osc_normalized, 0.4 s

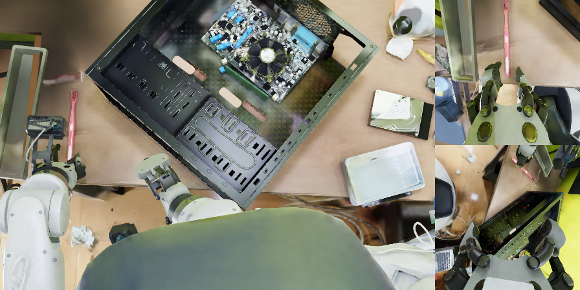R 282 87 201, 42 42 -81, 81 22 54, 121. L 391 283 47, 52 0 -86, -14 -99 -8, 28. Camera 184 -6 1103, 18 -2 -98, -13 -99 0

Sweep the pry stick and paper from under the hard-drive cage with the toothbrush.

[-0.010, 0.067, -0.254, -0.130, -0.141, 0.150, -1.00, -0.006, 0.000, -0.014, 0.002, 0.009, 0.000, 0.54]
